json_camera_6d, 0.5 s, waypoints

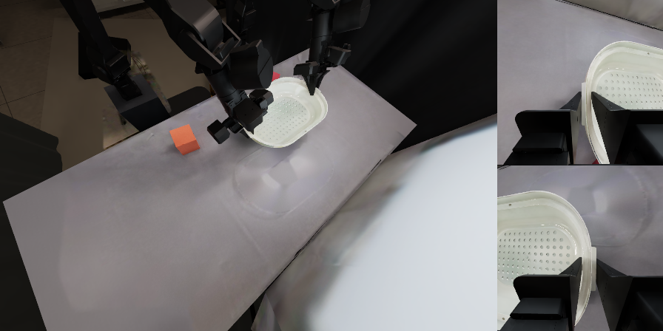R 1 -99 424, 33 49 80, -76 64 -8, 13. L 234 -267 500, 13 80 58, -73 47 -49, 13. Camera 441, 11 -33 -94
{"right": {"position": [0.001, -0.099, 0.424], "rotation": [0.555, 0.586, -0.591, -0.762, 0.642, -0.079], "gripper": 0.013}, "left": {"position": [0.234, -0.267, 0.500], "rotation": [0.668, 0.360, -0.651, -0.733, 0.471, -0.490], "gripper": 0.013}}

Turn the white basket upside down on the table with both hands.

{"right": {"position": [0.016, -0.092, 0.390], "rotation": [0.527, 0.378, -0.761, -0.680, 0.725, -0.111], "gripper": 0.000}, "left": {"position": [0.235, -0.273, 0.474], "rotation": [0.668, 0.349, -0.657, -0.728, 0.488, -0.482], "gripper": 0.009}}
